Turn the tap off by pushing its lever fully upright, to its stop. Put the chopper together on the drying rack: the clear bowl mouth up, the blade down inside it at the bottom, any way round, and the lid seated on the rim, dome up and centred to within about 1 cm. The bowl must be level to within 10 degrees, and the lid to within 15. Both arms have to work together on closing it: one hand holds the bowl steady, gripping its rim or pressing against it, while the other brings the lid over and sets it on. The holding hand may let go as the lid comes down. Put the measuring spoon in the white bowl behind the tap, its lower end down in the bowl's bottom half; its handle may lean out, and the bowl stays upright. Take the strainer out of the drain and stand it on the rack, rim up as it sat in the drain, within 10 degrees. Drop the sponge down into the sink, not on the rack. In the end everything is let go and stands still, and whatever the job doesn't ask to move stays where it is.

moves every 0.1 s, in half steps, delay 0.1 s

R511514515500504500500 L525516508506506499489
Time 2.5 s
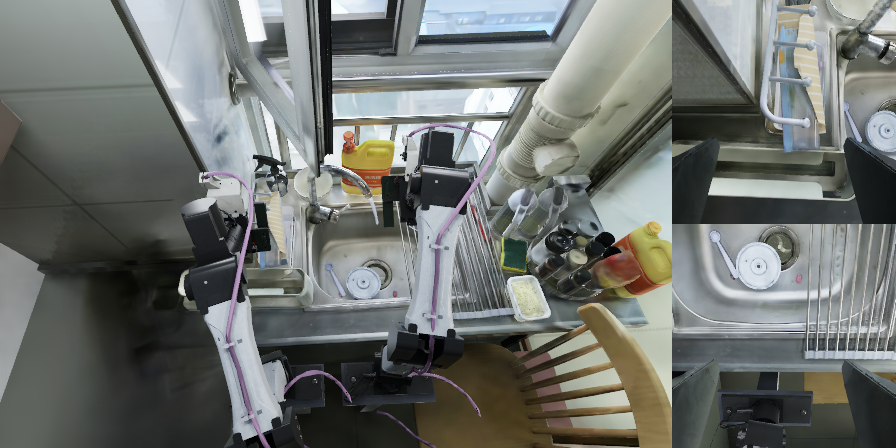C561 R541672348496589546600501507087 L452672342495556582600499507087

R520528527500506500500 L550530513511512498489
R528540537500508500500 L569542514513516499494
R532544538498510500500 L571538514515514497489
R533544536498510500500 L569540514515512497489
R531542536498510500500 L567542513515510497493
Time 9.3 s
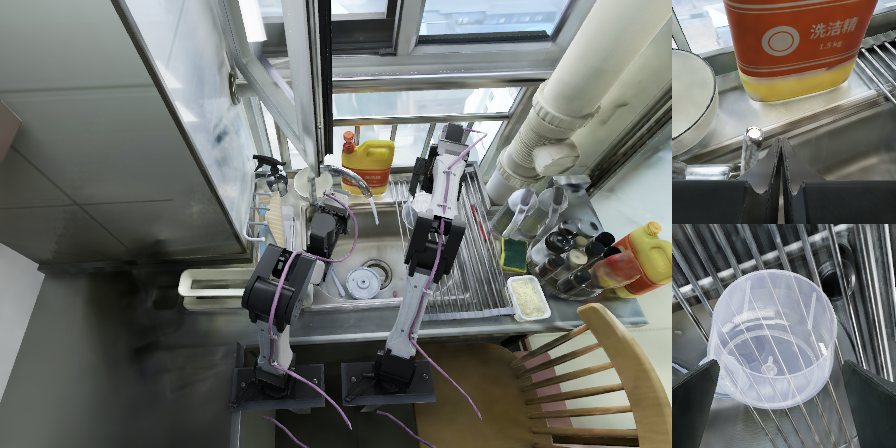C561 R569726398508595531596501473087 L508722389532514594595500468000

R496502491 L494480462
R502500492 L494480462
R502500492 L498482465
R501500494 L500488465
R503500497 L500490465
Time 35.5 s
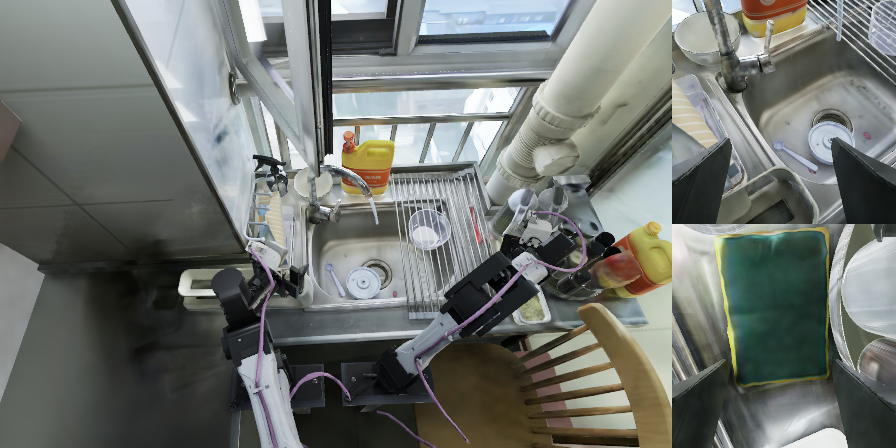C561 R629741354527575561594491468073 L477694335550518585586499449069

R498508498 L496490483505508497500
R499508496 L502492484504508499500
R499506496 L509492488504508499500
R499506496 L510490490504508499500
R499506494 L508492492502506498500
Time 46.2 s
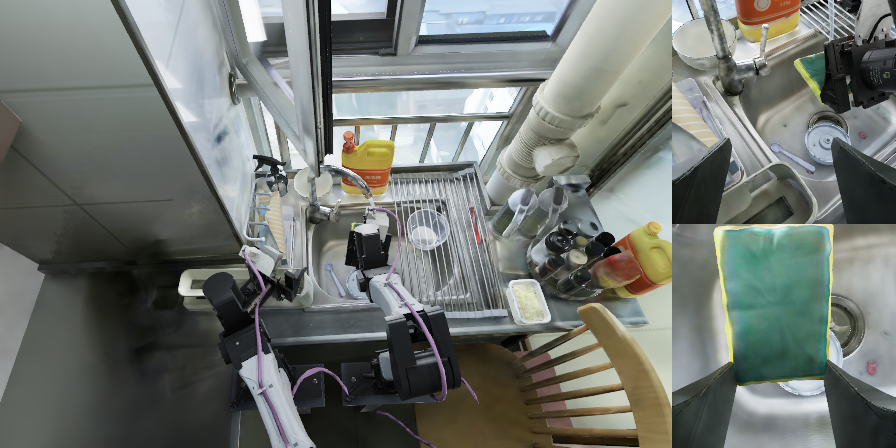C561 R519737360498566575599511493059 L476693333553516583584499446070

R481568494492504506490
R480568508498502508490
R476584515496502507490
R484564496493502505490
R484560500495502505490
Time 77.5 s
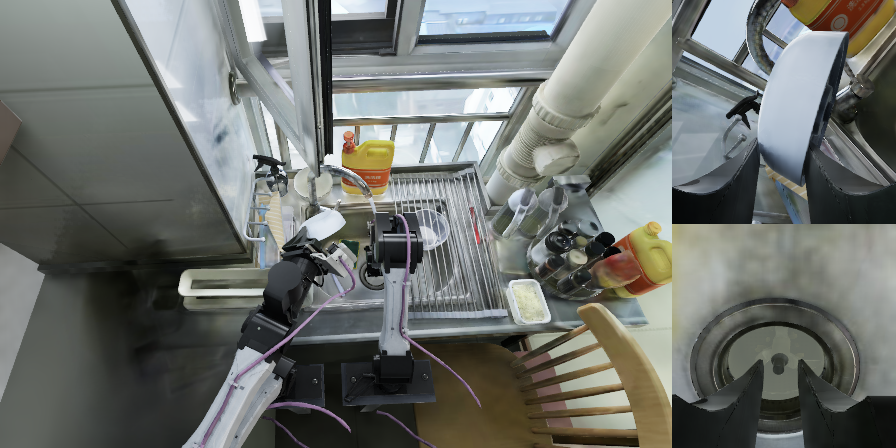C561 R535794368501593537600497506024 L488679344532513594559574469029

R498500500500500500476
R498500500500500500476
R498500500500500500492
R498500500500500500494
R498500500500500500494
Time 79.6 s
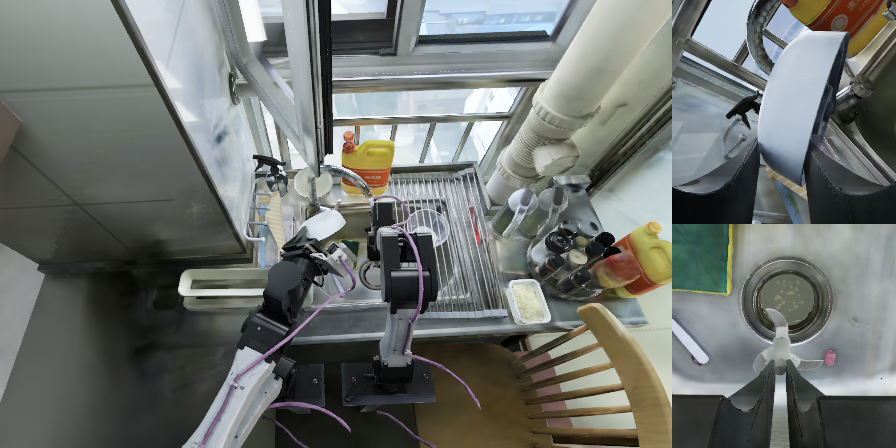C561 R533757366501592540600498502007 L488679344532513594559574469029

R505362479513514513494
R503354488517514514494
R502344498522514513494
R503344503524514514494
R506350501522512513494
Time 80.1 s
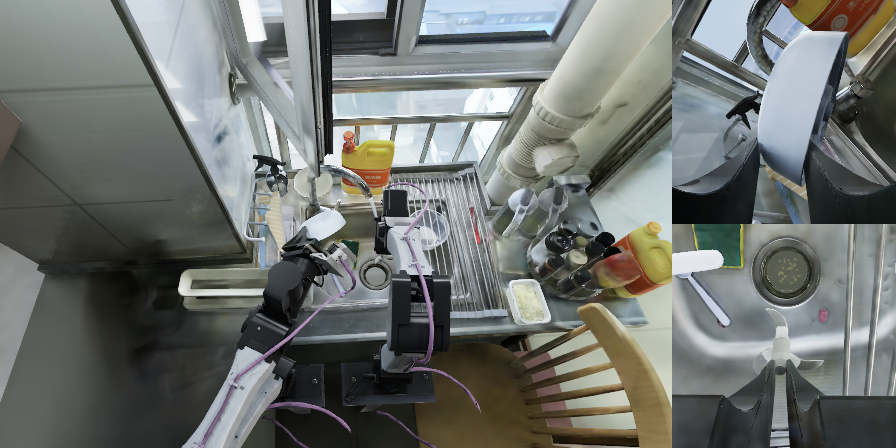C561 R535731360500590543600503493007 L488679344532513594559574469029

R517370508516512510494
R527388514512512509494
R545418529505510503494
R557442538500508500494
R542472530
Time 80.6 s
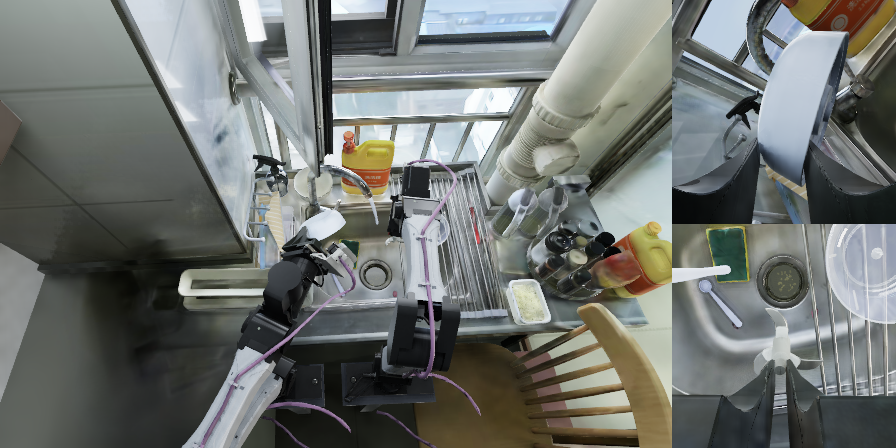C561 R542709363502588548599507484007 L488679344532513594559574469029

R543494528493498496494
R550500532491498496494
R558500542491498494494
R543500526493498494494
R536496523495496493494
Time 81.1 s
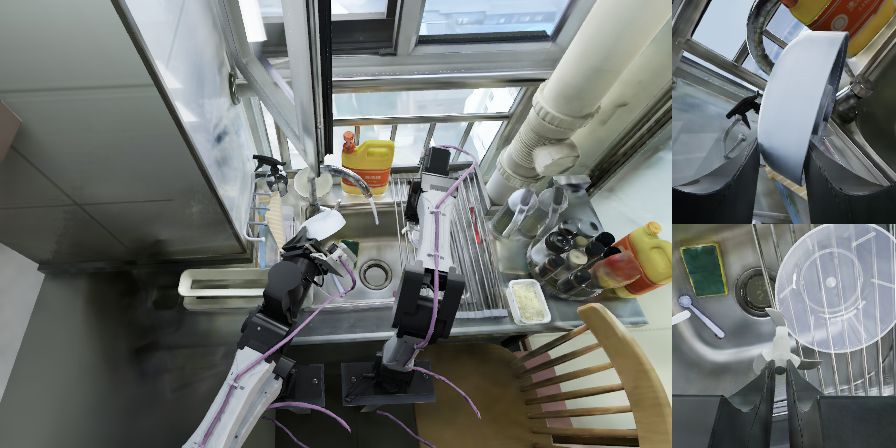C561 R553709371505591542598504481007 L488679344532513594559574469029

R532492520495498493494
R536494521495498493494
R533498516493500494494
R528498511495500495494
R524496510
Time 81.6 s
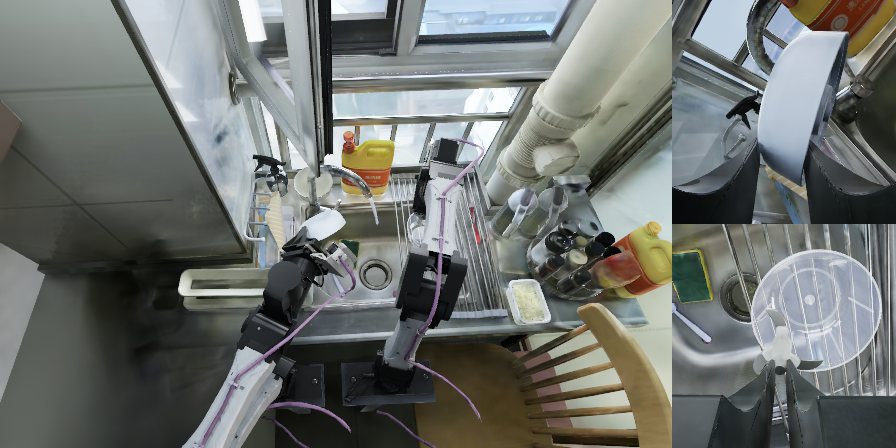C561 R559711376507592538598501481007 L488679344532513594559574469029

R521494507497498495494
R519494506
R519494506497498495494
R520496504
R516494504
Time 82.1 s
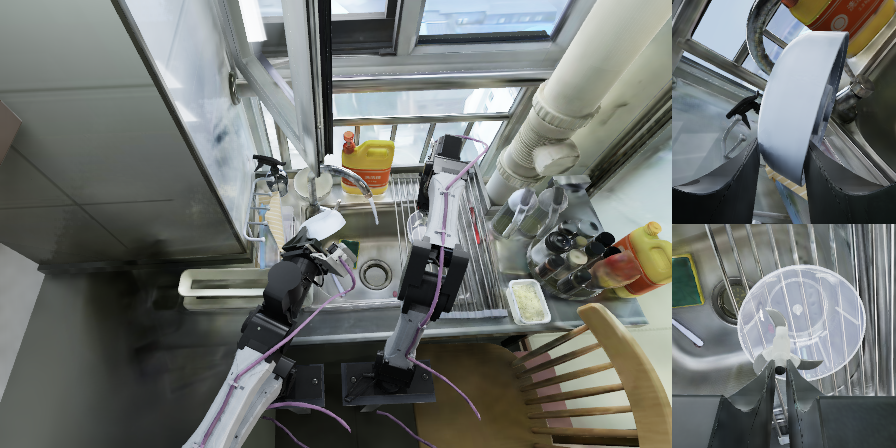C561 R562711378508593537598499481007 L488679344532513594559574469029

R510492500
R507492497
R505492497
R505492497
R505492497
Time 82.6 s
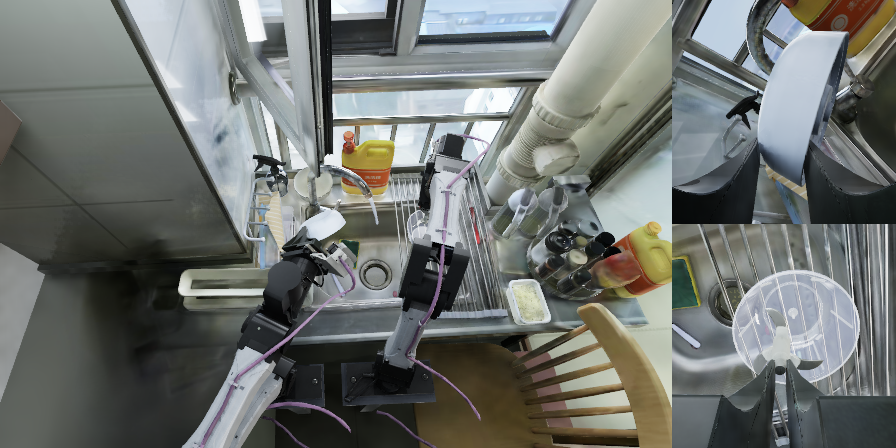C561 R563711378509593536598498481007 L488679344532513594559574469029

R505492497
R504496499
hold
hold
hold
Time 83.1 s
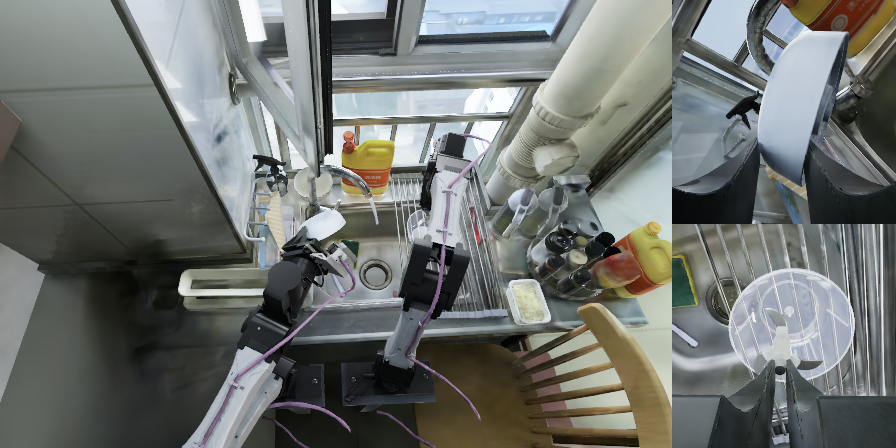C561 R564711378509593536598497482007 L488679344532513594559574469029

hold
R500526502
R498554502
R497578497
R492592482491502502494
R493582484491502502494
R493578484491502502494
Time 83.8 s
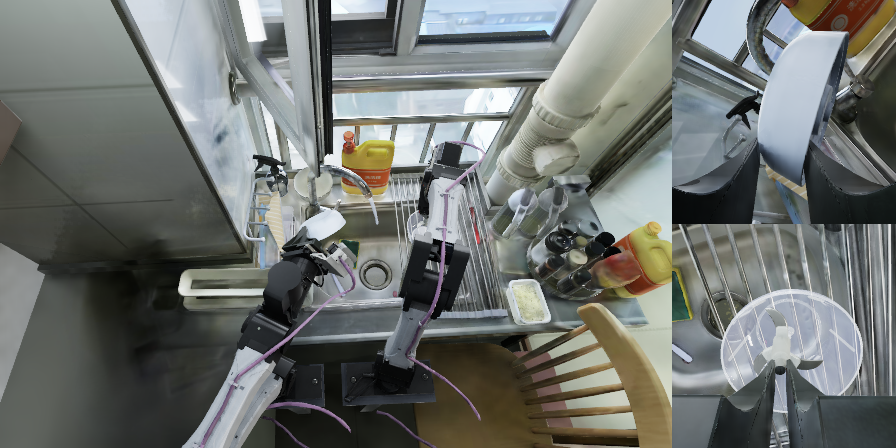C561 R565720380510592539598497481007 L488679344532513594559574469029

R493564486493500503494
R491554484493500503494
R491538484493500503506
R491528486493500503500
R492526488493500503500
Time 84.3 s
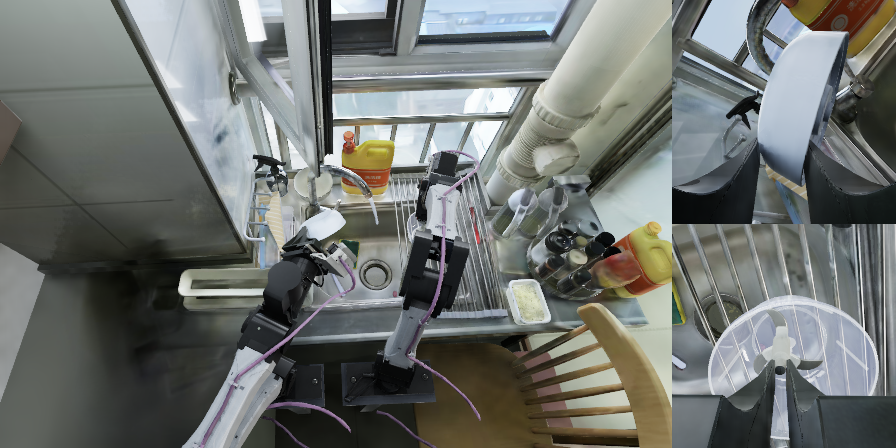C561 R565726380511592538598496481007 L488679344532513594559574469029

R492524488493500503500
R492524488495500503500
R492522488495500503514
R492520490495500503508
R493512494
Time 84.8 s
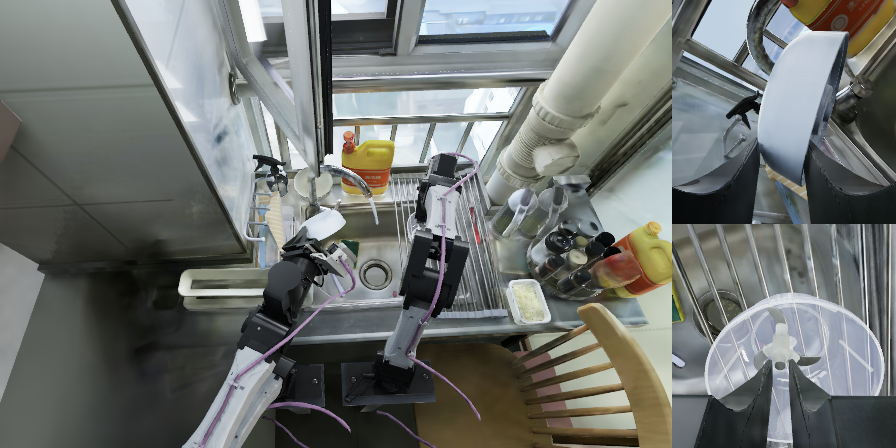C561 R564728379510593537598497481015 L488679344532513594559574469029

R497508497
R498504498
hold
hold
R498498500500502500511
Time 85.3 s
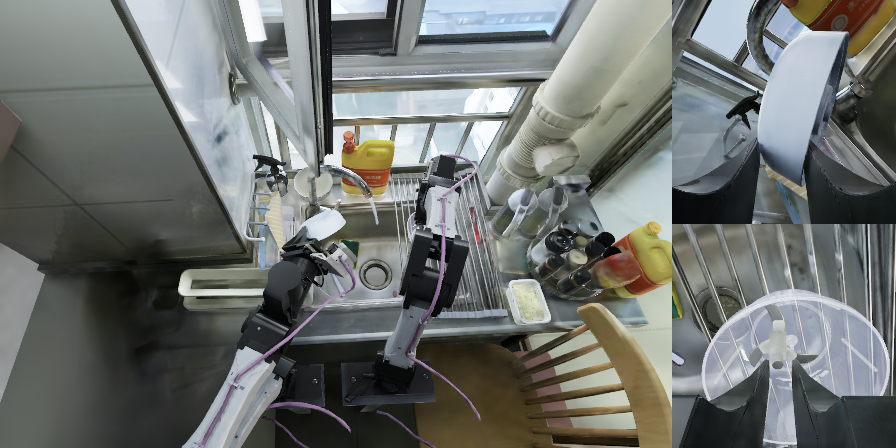C561 R564729378510593535598497481016 L488679344532513594559574469029

R498496500500502500511
R500468500500502500506
R502442500
R512428509512494503500
R525422526524488501500
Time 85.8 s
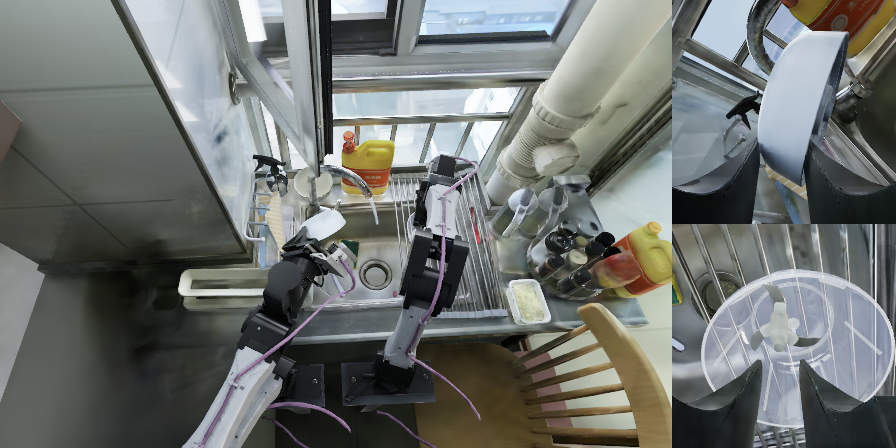C561 R563729375508595531598497482026 L488679344532513594559574469029

R536440521531478507500
R546440525541470509500
R545444520547462511500
R535456508544456512500
R527468506542454514500
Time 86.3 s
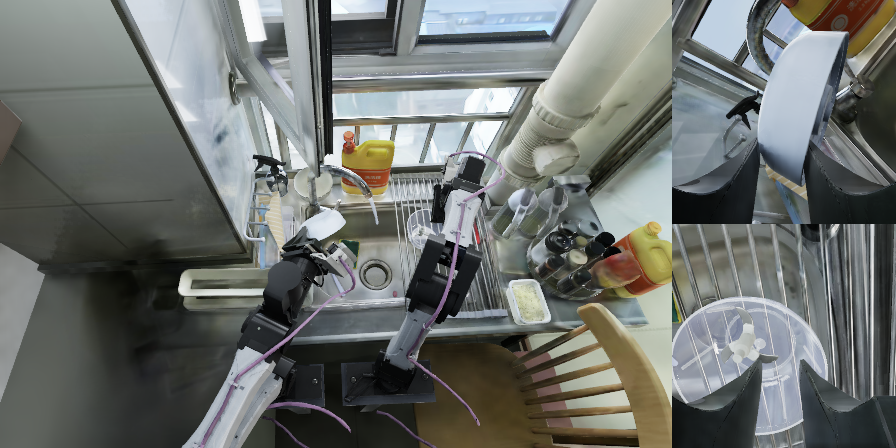C561 R573724379502589546599504489026 L488679344532513594559574469029

R524470510542452514500
R514478511537460510500
R506490512529466507500
R492500506519474506500
R488508506511480505500
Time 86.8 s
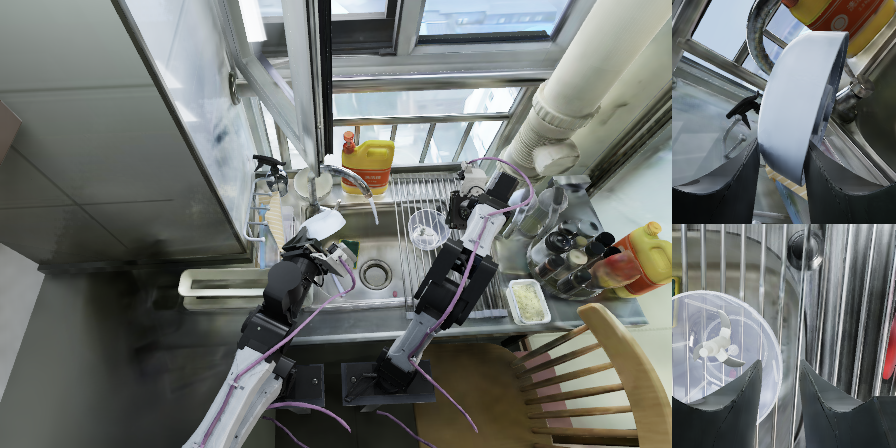C561 R582723379485577563599512509026 L488679344532513594559574469029

R491512504507486504500
R493514503505492503500
R496514501504494501500
R496514499503494503500
R496514501503494503500
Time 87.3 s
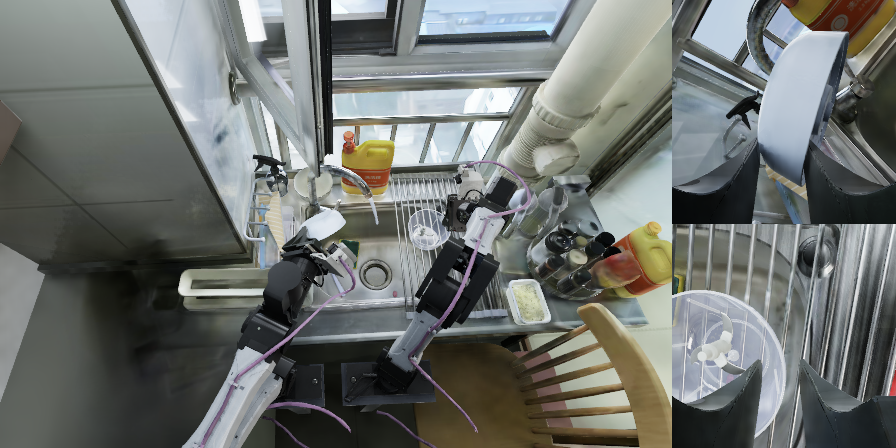C561 R580726380480574564598513516026 L488679344532513594559574469029

R498510502
R498502502
R498498502
R498496502
R498496502
R498496502
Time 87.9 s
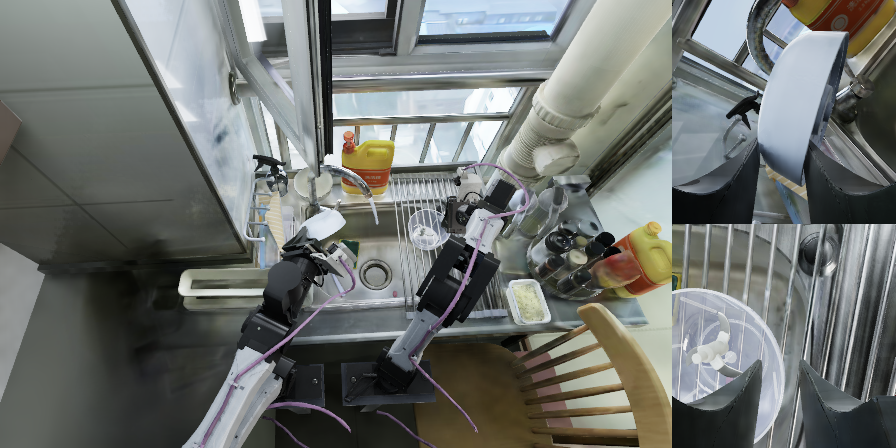C561 R580728380479574564598513517026 L488679344532513594559574469029

R498496500
hold
hold
hold
hold
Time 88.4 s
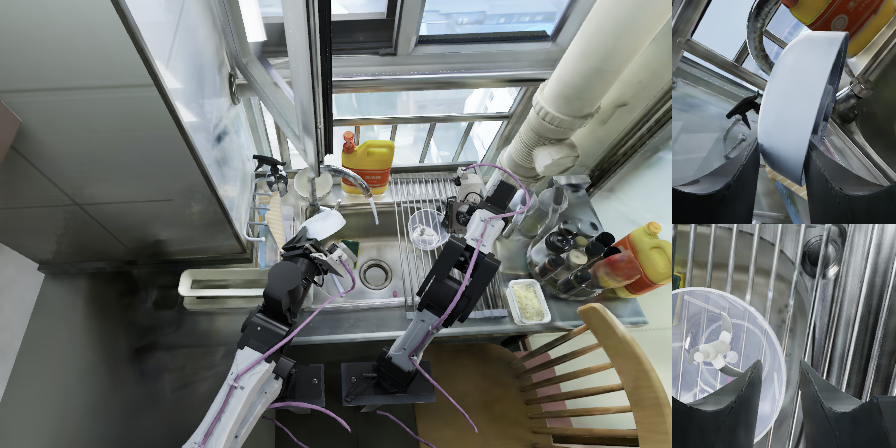C561 R580728380477573565597514519026 L488679344532513594559574469029

R500498500500502498487 L525514508506510508490
R500498500500502498487 L552526516513520513490
R500496500498502500493 L556544515510520519490
R502494500500502498487 L566584517502524527490
R502494502500502498487 L572584518506526530490
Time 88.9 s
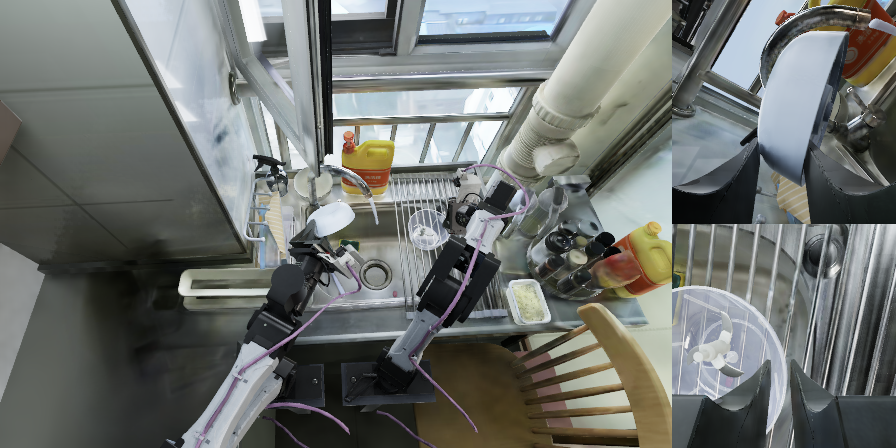C561 R580728380477573565597514519010 L494676346538502592556579475029

R502494502500502498495 L565572513506526528490
R502494502500502498495 L567576511506528530490
R502494500500502500495 L573576511510530529490
R504494501 L568568507508528527490
R504494501 L570578506506530530490
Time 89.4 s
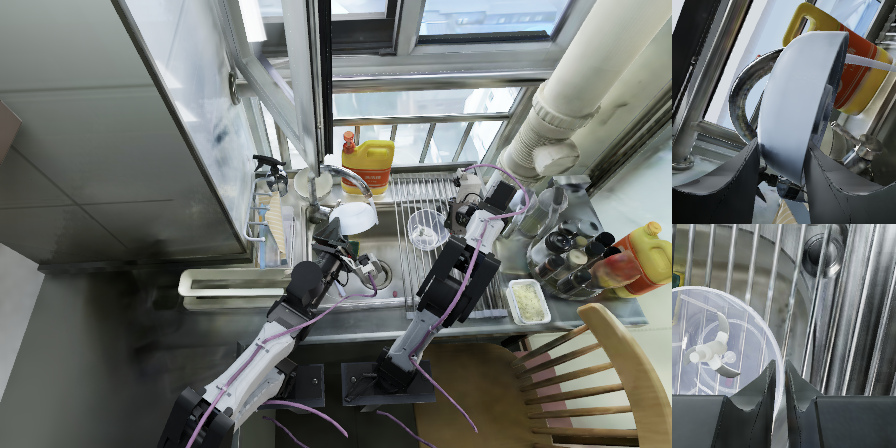C561 R580728380477573565597514519006 L507684352552498586542588477029

R502494502 L574576507509532531490
R502494502 L569570503508528527490
R502494502 L572578500507530530490
R504494501 L576576501512532529490
R504494501 L566568501508530527490
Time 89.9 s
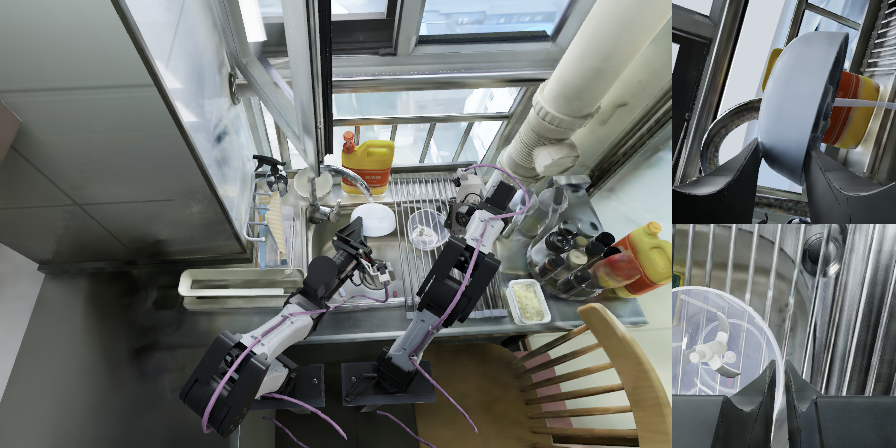C561 R580728380477573565597514518006 L520691356565496576527595482029

R502494502 L569566501510530529490
R502494502 L577548503517534524490
R502494502 L573534504518530520490
R502494502 L577538505517532522490
R499494504 L581536506519534523490
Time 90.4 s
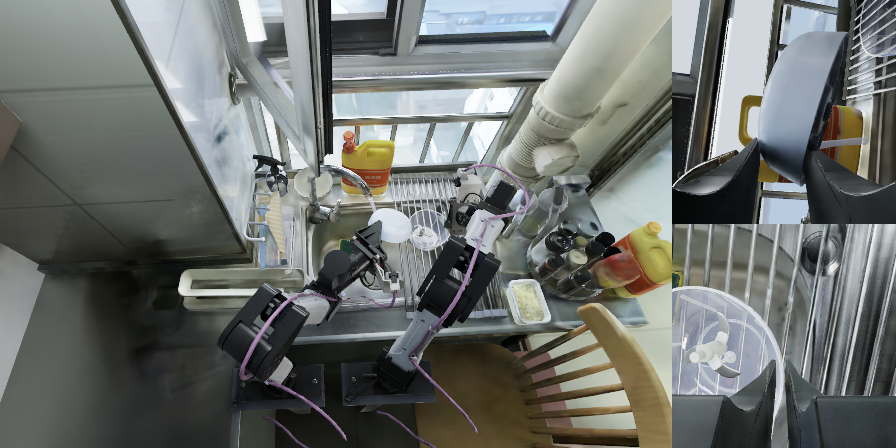C561 R580728379478573564597514518006 L532702359576501564509599487029

R499494504 L572532506516530520490
R499494504 L569532503513524517490
R500496502 L565524504509520512490
R498496502 L562524506508518512490
R498496502 L543522501504514509490
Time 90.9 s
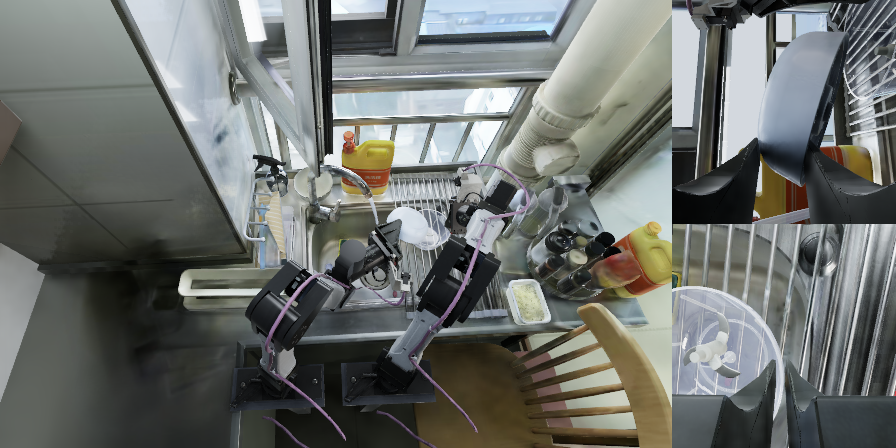C561 R580728380478573564598513518006 L545707363584504553498600495029

R498498502 L536522502500510508490
R498498502 L534524502498508508490
L534522502497506505490
L529524500497504505490
L524524501497504505490
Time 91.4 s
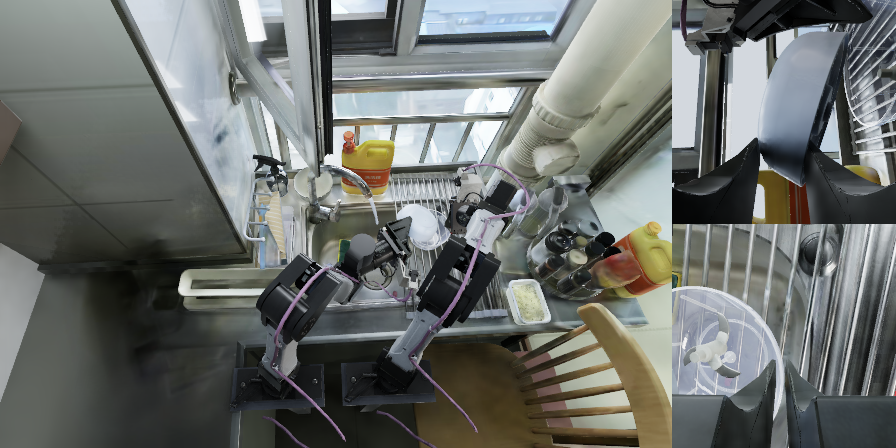C561 R580728380478573564598513518006 L551708365586505550496600498029

L521524505497502505490
L521524505495502505490
L522524503495502505490
L516522500495502505490
L511522498497500505490
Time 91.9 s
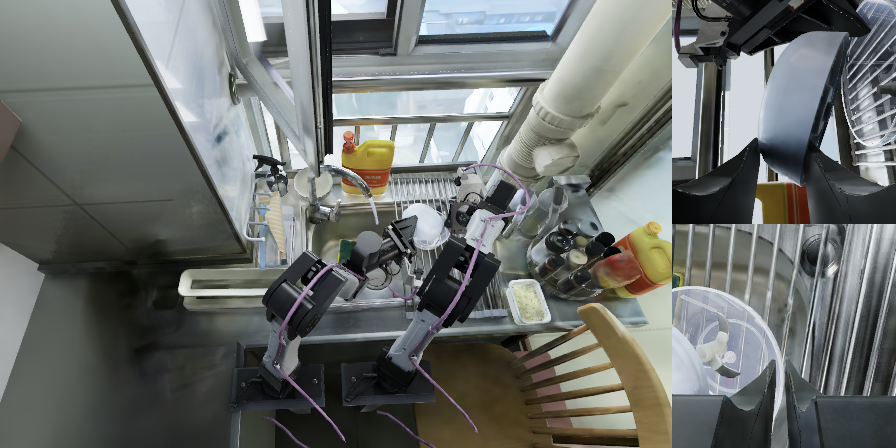C561 R580728380478573565597514518006 L554709367587506549495600497029

L507520497497500505490
L504520499
L504520499
L504520499
L504516499
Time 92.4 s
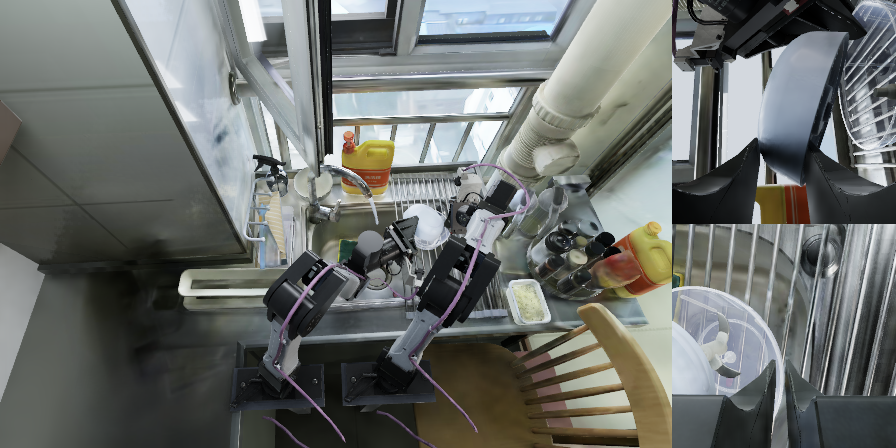C561 R580728380478573565597514518006 L555710367587507548494600497029

L502510498
hold
hold
hold
R500500500500500498514
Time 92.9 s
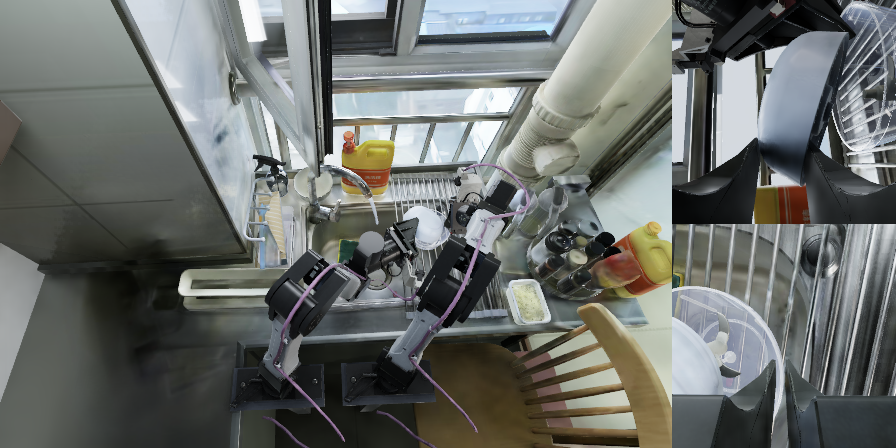C561 R580728380478573565597514518006 L555711367587509549492600496029

hold
hold
R501506496498500502490
R499510496496500501490
R498508498498500502495
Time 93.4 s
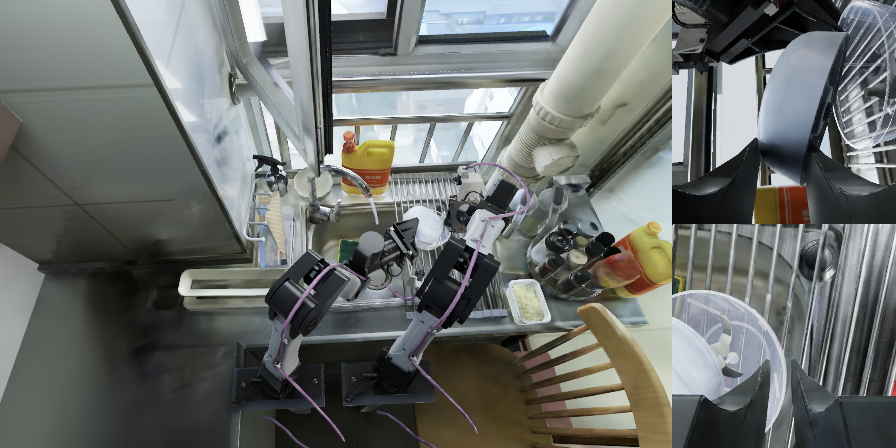C561 R580726380478572566597513519011 L555711367587509549492600496029

R498508498
R501510496
R498508498
R498508498498500502508
R498508498498500502508
R498508498
R498508498
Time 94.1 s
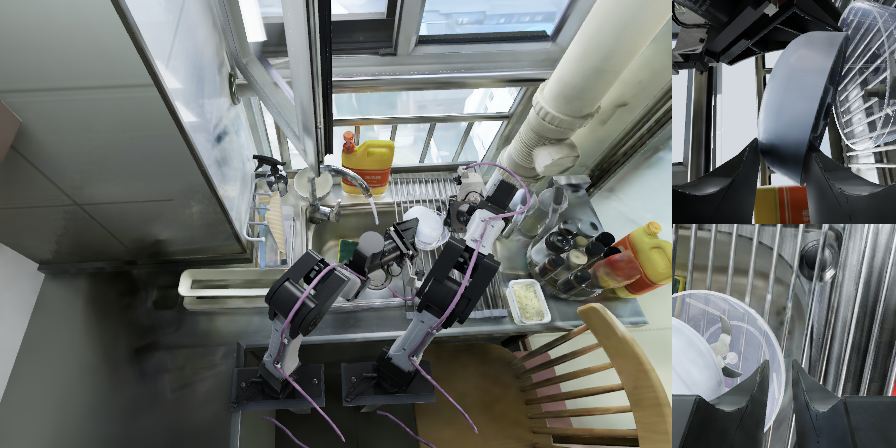C561 R580726380478572566597513519016 L555711367587509549492600496029

R500508498
R500508498
R500492498
R502476500
R508462510498496502500
R517452522499492504500
R521464534495482511496
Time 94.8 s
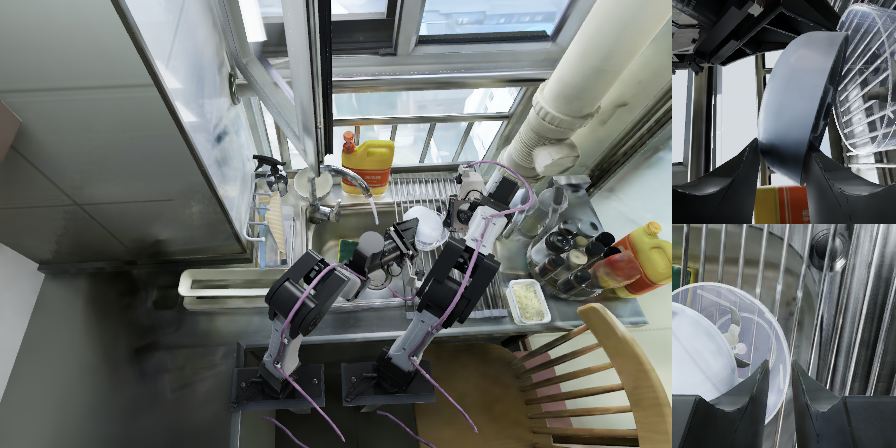C561 R579724379475575562597517518016 L555711367587509549492600496029

R522482538489472520500
R523496542491468523495 L507504504
R524500547498466520500 L513508507
R520508539506472512500 L518514510
R515516532511478505500 L518520510
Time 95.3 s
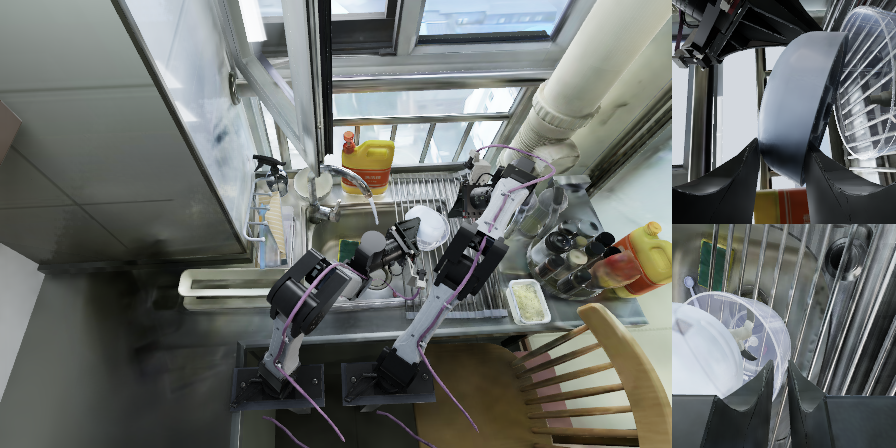C561 R582721384454576545588538527009 L557712367587509548492600496029

R506524518510486500491 L518518510
R502530511511492498491 L516514510
R496526501506494499500 L510510509
R486516491 L506510508
R487496493506496499500 L501506506
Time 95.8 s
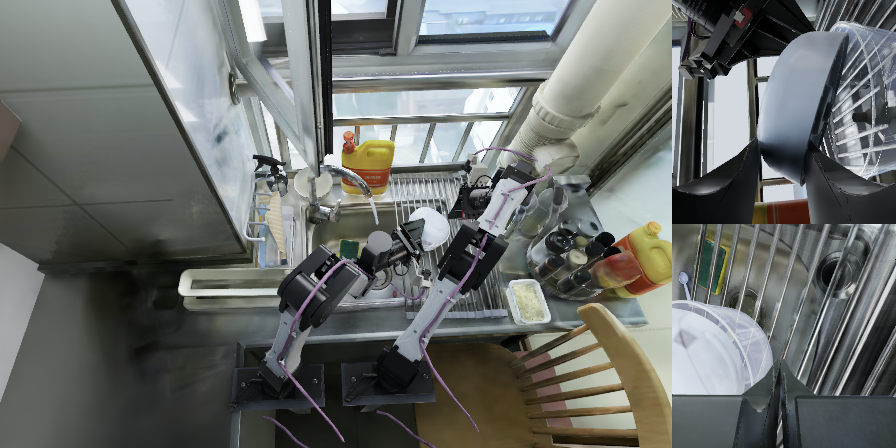C561 R582728386449574543586540532000 L560715368587510548492600495029

R485486493509496498500 L499504504
R489472495509498496500
R494464501512498494500
R497464505512498494500 L500500502500498498514
R495470503509498496500
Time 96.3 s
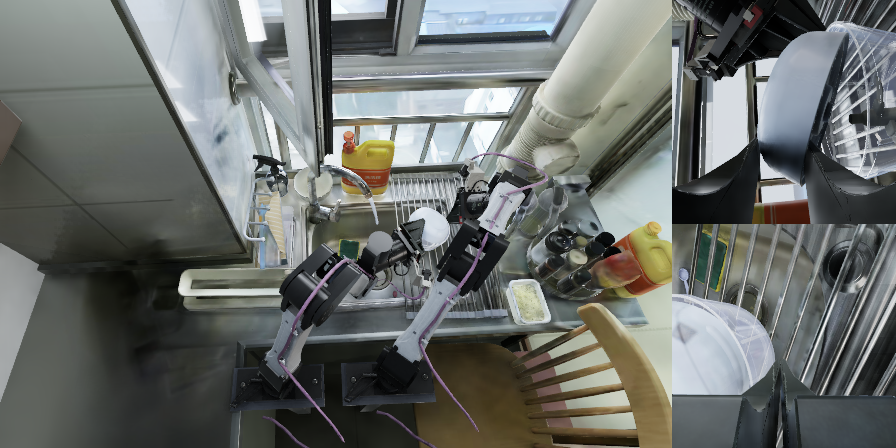C561 R581730384448574543585541532000 L561716369587509548492600496030

R495474503507498497500 L500502502500498500496
R495474503507498497500 L498510500498500502487
R497476503507498497500 L498510500498500502492
R497482503506498499500 L498510498
R497494503 L498508500
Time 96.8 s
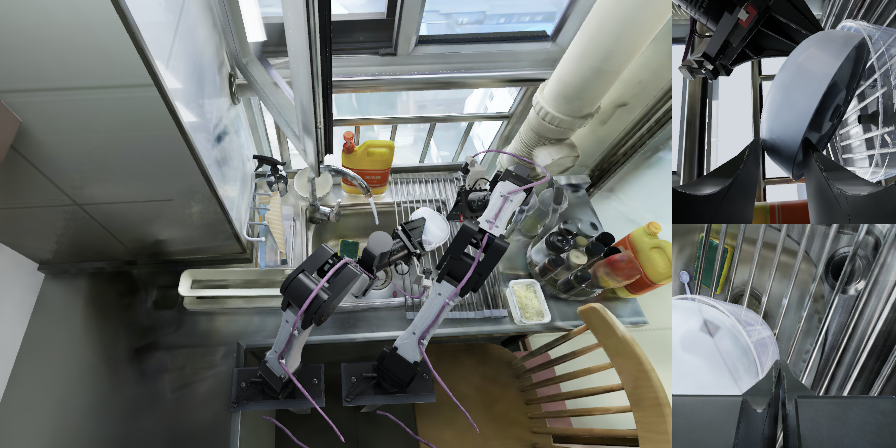C561 R581728384449574544586539533000 L561715369587508549493600497029

L498508500
R498506500 L497506497495500505510
R500506500 L497508497493500511510
R500504500 L495506495486500524514
L494500492480500532508
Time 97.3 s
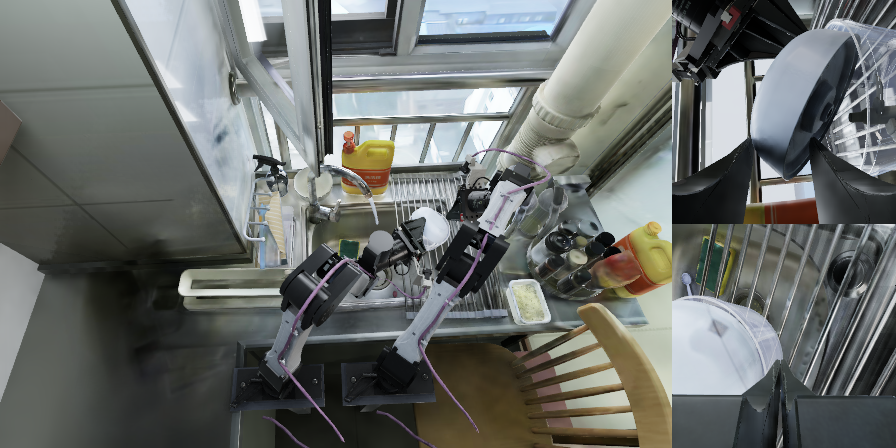C561 R581727385449573545586539534000 L561717369587513548488599494041

L492496490479500536511
L492496490481500537507
L492496490481500539508
L492494492483500539500
L490496491483500539507
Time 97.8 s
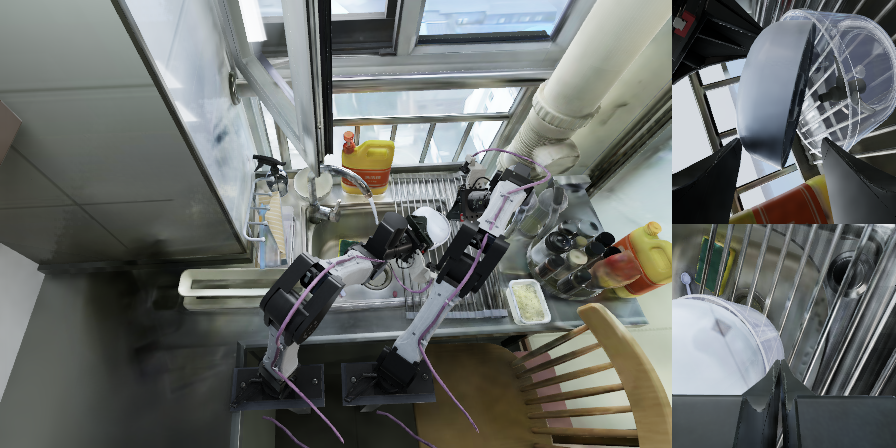C561 R581727385449573545586538535000 L559718369579542544463591478055

L490496491483500539505
L488500491484500535506
L490506491487502532500
L493518494494502519500
L493530494498502510500
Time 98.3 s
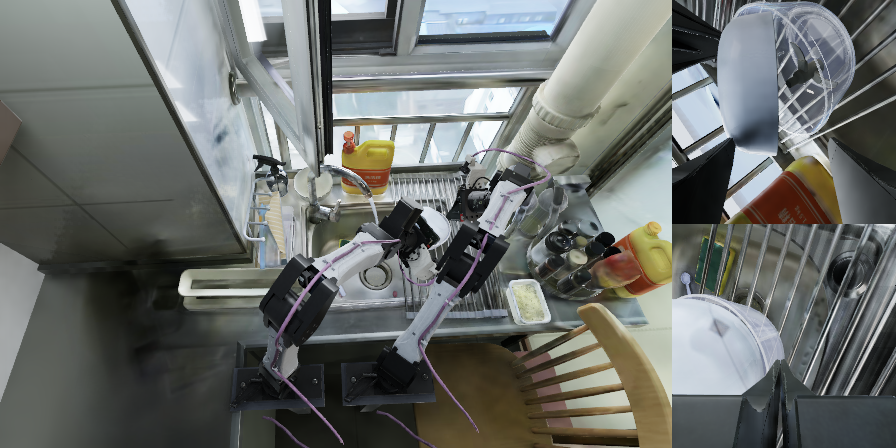C561 R581727385449573545586538535000 L556717367562570535439572466065

L490540491499502506500
L488550489497502505500
L485550486494502507500
R500504500 L483550484490500508500
R498504500 L478536479490500510500
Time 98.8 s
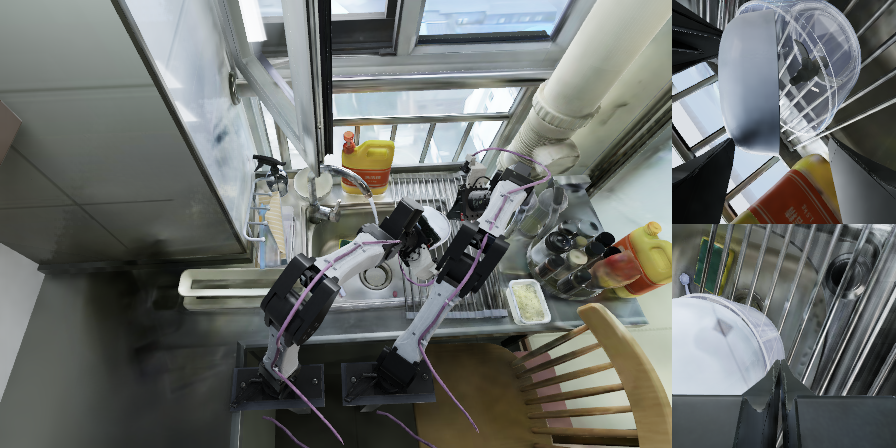C561 R581726385449573546586538535000 L557717368563568537439573469065

R498506500 L475522476490500508500
R498506500 L460518468490500508500
R498504498 L449514464490500506500
R498504498 L442516458490502506500
R498504498 L443508460493502503500
